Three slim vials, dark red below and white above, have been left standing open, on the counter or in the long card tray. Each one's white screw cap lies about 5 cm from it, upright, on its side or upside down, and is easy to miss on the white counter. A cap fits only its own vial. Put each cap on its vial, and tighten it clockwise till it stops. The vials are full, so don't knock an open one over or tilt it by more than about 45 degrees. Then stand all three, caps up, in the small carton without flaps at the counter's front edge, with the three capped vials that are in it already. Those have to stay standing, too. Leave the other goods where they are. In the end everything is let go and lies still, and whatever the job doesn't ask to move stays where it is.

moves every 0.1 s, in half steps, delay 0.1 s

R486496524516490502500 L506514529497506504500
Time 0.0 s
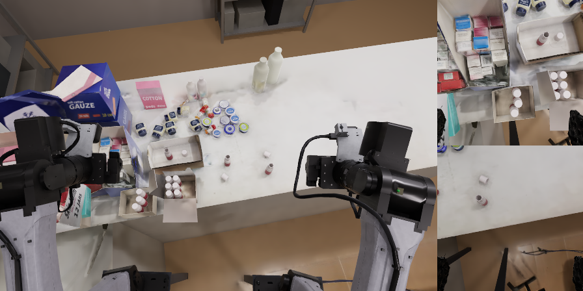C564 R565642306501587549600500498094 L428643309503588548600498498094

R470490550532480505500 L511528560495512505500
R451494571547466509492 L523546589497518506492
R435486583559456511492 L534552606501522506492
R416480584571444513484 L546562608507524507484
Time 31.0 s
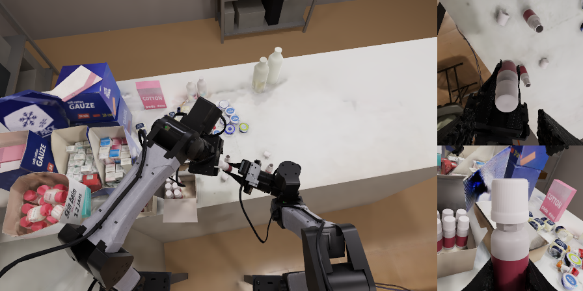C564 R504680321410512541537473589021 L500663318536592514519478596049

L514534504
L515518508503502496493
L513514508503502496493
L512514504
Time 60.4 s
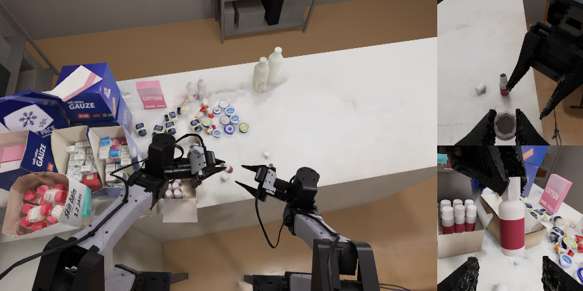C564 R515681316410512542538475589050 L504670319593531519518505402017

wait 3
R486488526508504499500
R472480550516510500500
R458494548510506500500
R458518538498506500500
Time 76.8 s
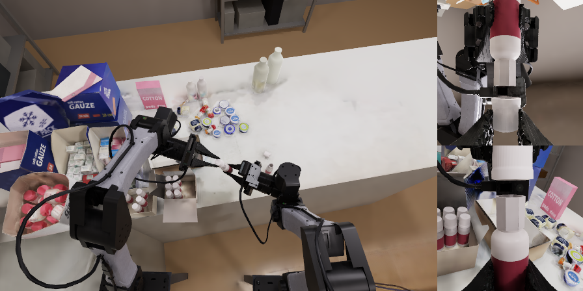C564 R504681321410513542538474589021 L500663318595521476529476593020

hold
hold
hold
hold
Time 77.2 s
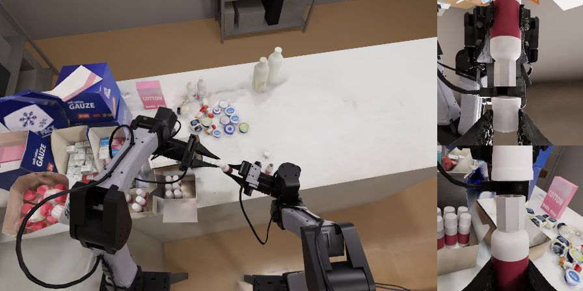C564 R504682321410513542538474589021 L500664318595521476529476593020

hold
L500502500
L500506500504498501490
L500506500
hold
L498490502506500501490
L498488500506500501490
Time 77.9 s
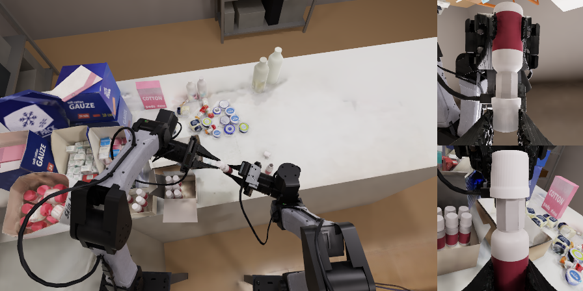C564 R504682320410513542537475589021 L500666318595520476528477593020

L496488499506500501490
L496488499
L500492502506500501490
L502498502506500501490
L505506505506500501490
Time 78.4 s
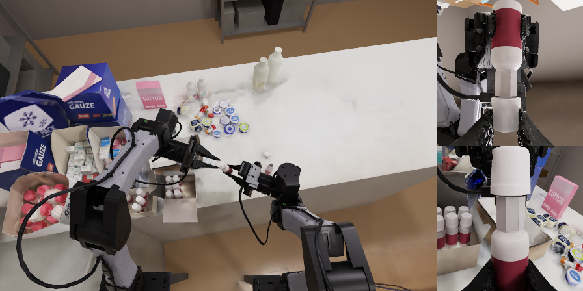C564 R504682320410513542537475589021 L500666317595520476528477593020

L507514507506500501490
L507516505
L508520503
L508522503
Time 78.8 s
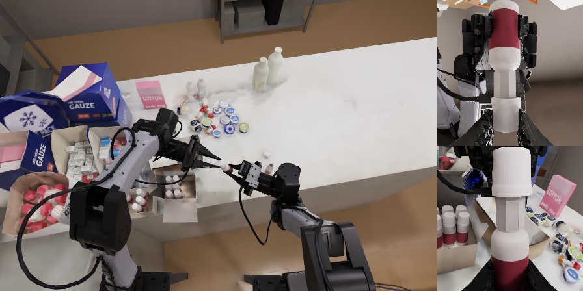C564 R505682321411513543539474589021 L501666318595520477528475593020

L508522503
L510522504
L510524504
L510522504
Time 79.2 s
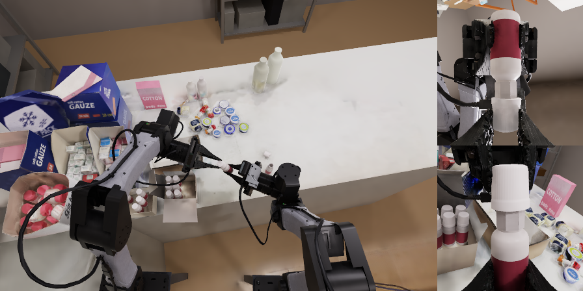C564 R505682321411513543539474589021 L502668318595520477528475593020

L508520501
L506518501500500502490
L504516501
L504512501
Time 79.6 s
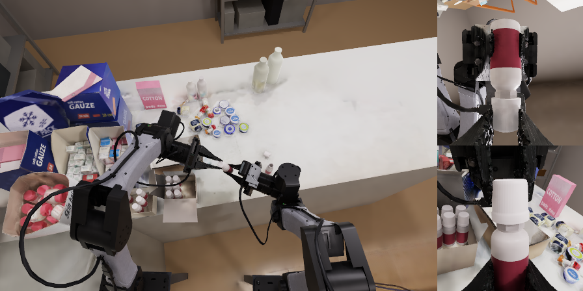C564 R505682321411513543539474589021 L502669318595520477528475593020

L504512501
L504512501
L504512499
L502512498
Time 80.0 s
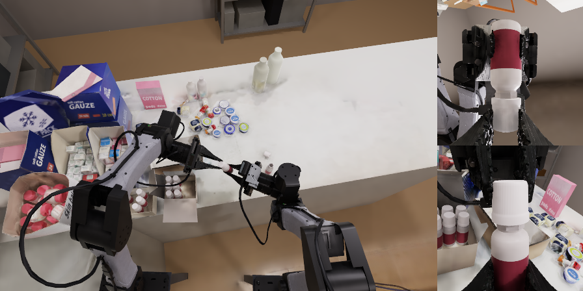C564 R505682321411513543539474589021 L502669319595520477528476593020

L500500500500500500490
R498496498
R498496498
R498496498
R498496498 L500500500500500500526
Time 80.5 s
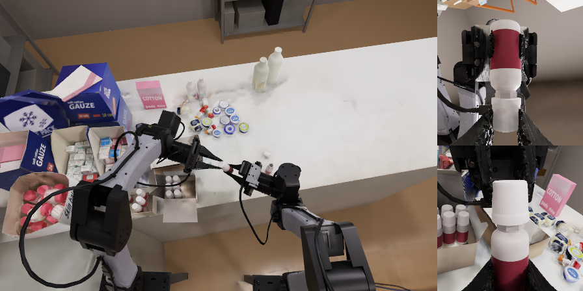C564 R505682321411513543539475589021 L502670319595520477528475593020

R498496498 L500500500500500500526
L500500500500500500517
R501498504
R501498506
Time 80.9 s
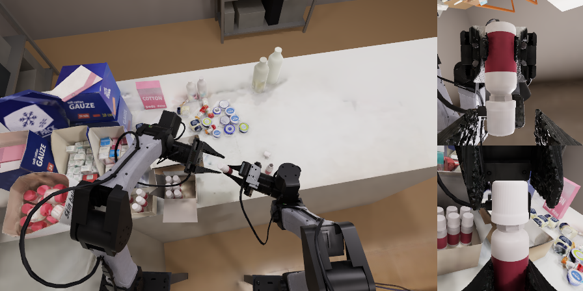C564 R504682320410513541537475590021 L503670318595520477528475593045

R501498506
R501498506 L495500507509492522500
R503498507 L492498515518486543500
R503498507 L482496509518480564500
R503498505 L475494502517476575500
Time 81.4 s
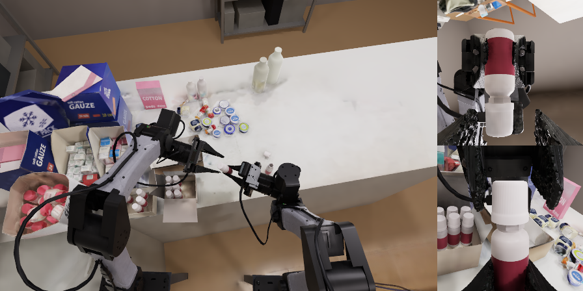C564 R504682320410513541537475590021 L502670319593531480528475593045

R501498504 L469486507519466586500
R501498504 L462478508520458592500
R502498502 L462480510518456592500
L461484514515456587500
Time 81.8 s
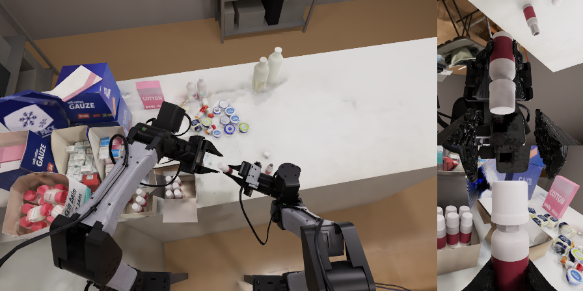C564 R504682320410513541537475589021 L501666318576564497527473592045

L462500512508458578500
L463510506503462569500
L475512506502468555500
L486510510501476543500
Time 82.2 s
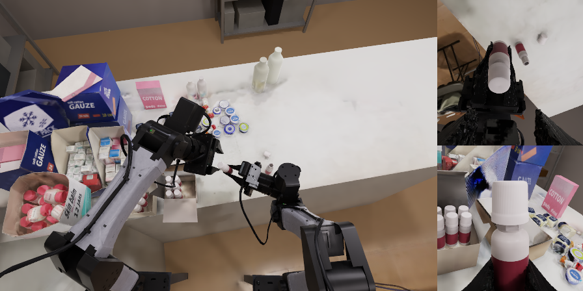C564 R505682320410513542538475589021 L501661318552584513522473594045

L489522508497484530500
L487530504492488523500
L485530504491492517500
L489526506494494515500
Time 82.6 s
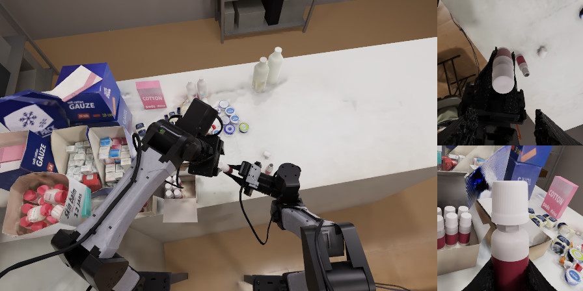C564 R505682320410513542538474589021 L501661317543589515519475595045

L491520509496494512500
L491516509498496512500
L491514509498496510500
L493514509498496510500
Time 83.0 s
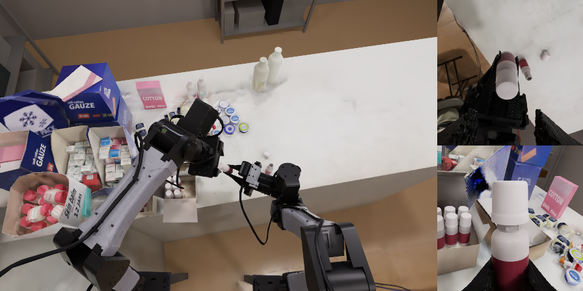C564 R505682320410513542538474589021 L501662317541590513519477596045

L495512509499496508500
L495506505499498506500
L497500504
L498498500
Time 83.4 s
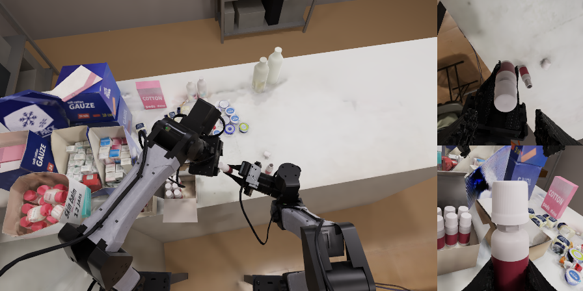C564 R505682320410513542538474589021 L500664318537592513518479596045

hold
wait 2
L510524502496502497500
L520548503495504493500
L520548501495504493500
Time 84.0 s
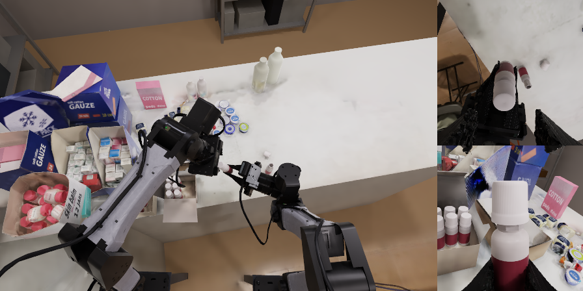C564 R505682320410513542538474589021 L500665318537592513518479596045

L518536503497504493500
L521510507501502492500
L519504507502502490500
L517504505501502492500
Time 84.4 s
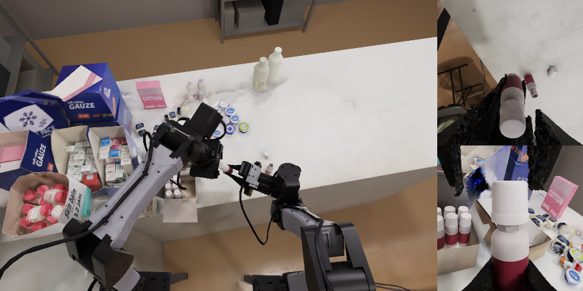C564 R505682320410513542538474589021 L500670317535593511519482597045

L516504504501502492500
L512506502499502494500
L508504499499502496492
L506502499499502496492
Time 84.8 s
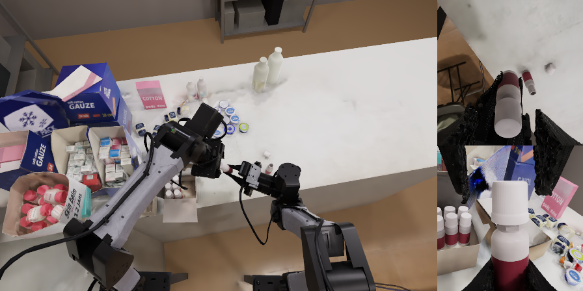C564 R505682320410513542538474589021 L501670318537592511519481596044

L502502498498500498493
hold
hold
hold
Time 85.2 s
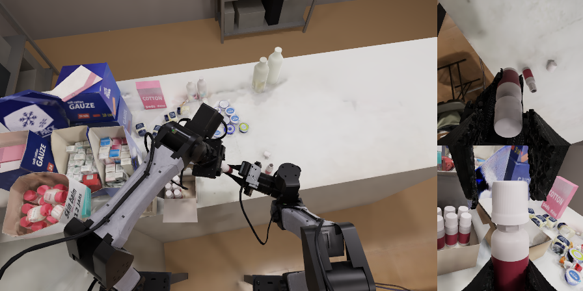C564 R505682320410513542538474589021 L502670318539592511519481596036

hold
hold
L498500500500500500493
L498500500500500500493
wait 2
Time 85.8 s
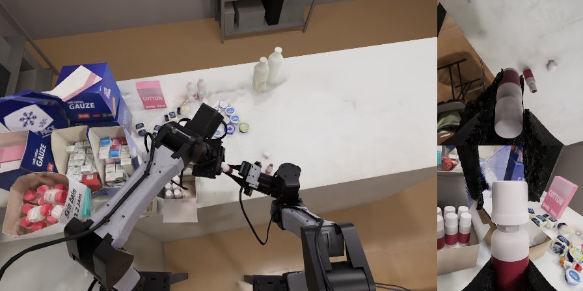C564 R505682320410513542538474589021 L502670318539592510519481596029

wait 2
L500498500500500500492
L500498500500500500492
L500498500500500500484
L498500498500500502486
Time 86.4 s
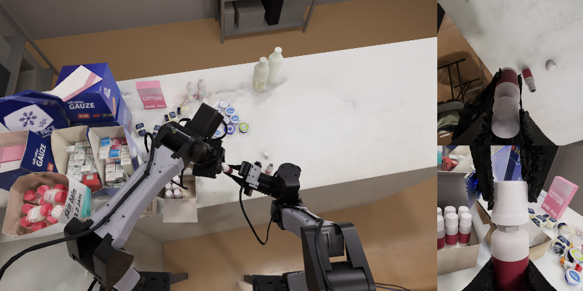C564 R505682320410513542537474589021 L502670318539591511519480596022

L498500498500500502487
L496500497500500502492
L496500499500500502492
L498500500500500502492
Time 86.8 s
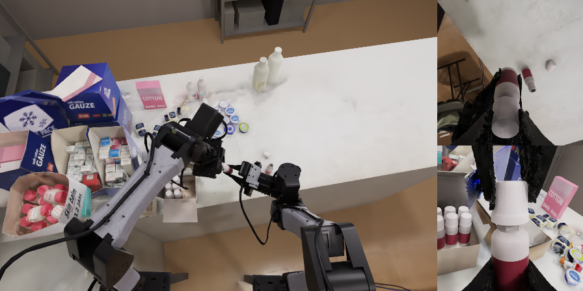C564 R505682320410513542537474589021 L502670318539591511519480596021

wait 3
L502504502
L504510503
L506514503514532504490
L506516503527564508490
L506520501539590512490
L506522501544604515490
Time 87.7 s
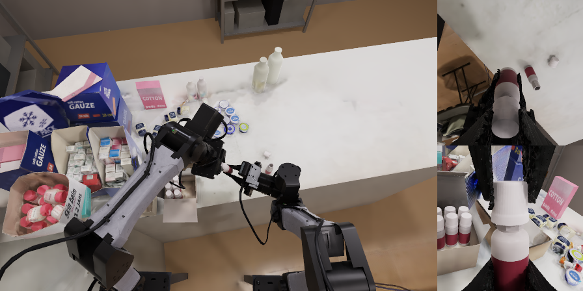C564 R505682320410513542537474589021 L502670318539591511533475591021

L508524501548612516490
L506524501550618516490
L506524499550620516490
L506524499550620518490
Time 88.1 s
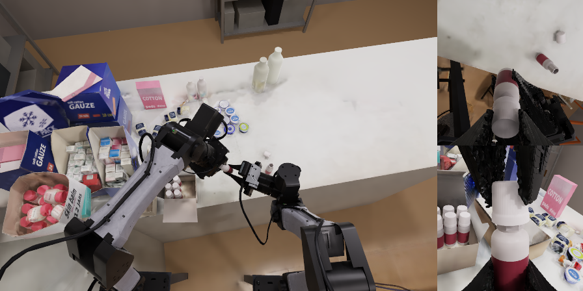C564 R505682321410513542538475589021 L502671318539591512573461557021

L506522499550620516490
L506524499550620516490
L508524499550620516490
L508524499550620516490
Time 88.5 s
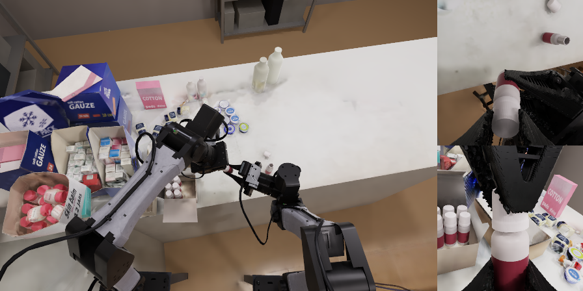C564 R505682321410513542538475589021 L502672319539591511592460500021

L508524499550622518490
L508524499552622518490
L509524497552622518490
L509526497550622518490
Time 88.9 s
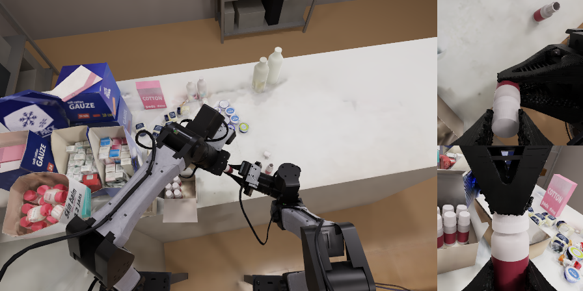C564 R505682321411514543538475589021 L503672319539591511578473444021

L509524497552622518490
L509524497552624518490
R498496500 L509526497552624518490
R498496500 L508526499552626518490
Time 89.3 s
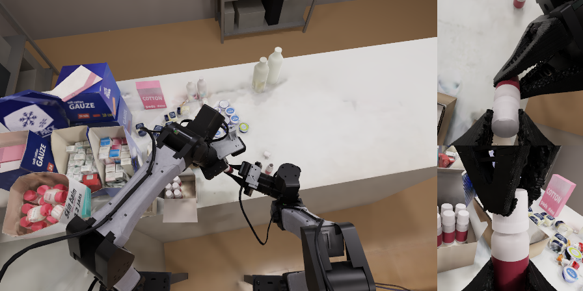C564 R505682321411514544539473588021 L503672319540591512540494409021

R497498495497496504490 L500500500500500500490
R495498493495494503490 L500500500500500500490
R495498493495494503490 L500500500496492499490
R496498497
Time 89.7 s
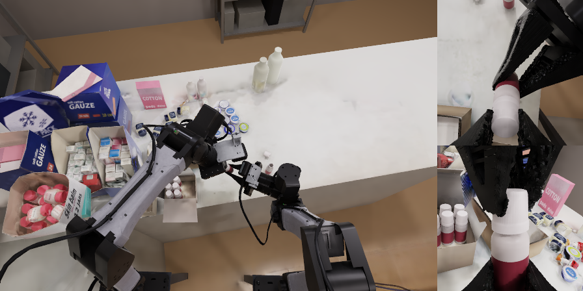C564 R505682321411513544539474588021 L503672319540591512524502403021

R498498498
L501500504510520502490
L501500504519538505490
L503500505527556506490
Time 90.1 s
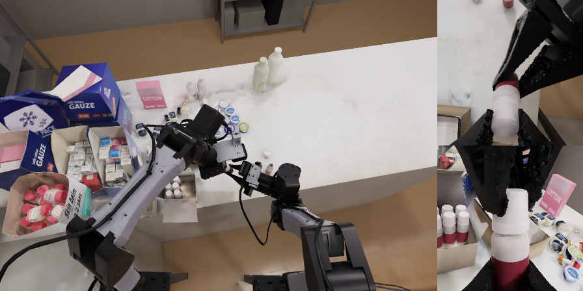C564 R505682321411513543539475589021 L503672319540591511523502403021

L500500500500500500490
L500500500500500500490
hold
hold
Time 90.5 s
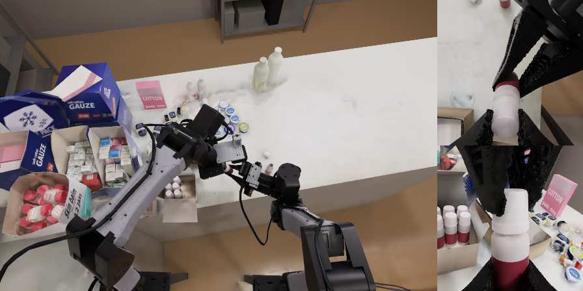C564 R505682320410513542538475589021 L503672319540591511519503402021

R500496502
R499496504
R500498502504500499520
R499496504504500499520
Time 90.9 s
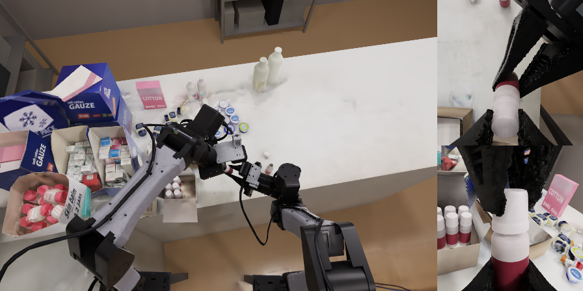C564 R505682320410513541538476589024 L503672318540591511519503402021

R501500504502502498513
R505516505494508497500
R507522505492508497500
R507522505492508497500
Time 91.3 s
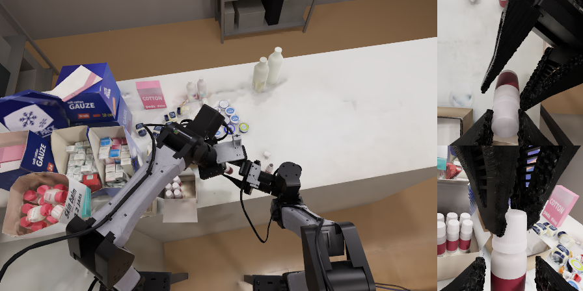C564 R504679320408510539535472589040 L503672318540591510519503402021

R524516486492504497500
R542512466492498497500
R552510466494500497500 L483474495500496502490
R551504473496502497500 L461448488497492504490
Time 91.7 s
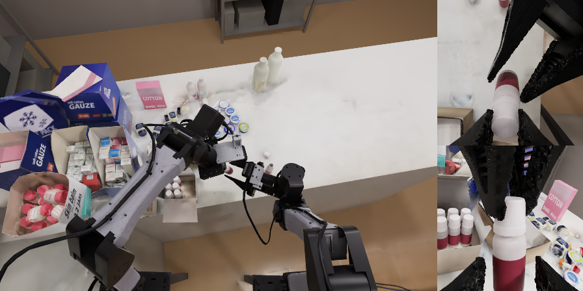C564 R508680319410511541537473589040 L503672318540591511519503402021

R529510480496500499510 L441440491493476505490
R517512482494498499510 L424442494489462504490
R506512485494496499505 L390446491483438505490
R502510486496496499500 L367436485479420505490
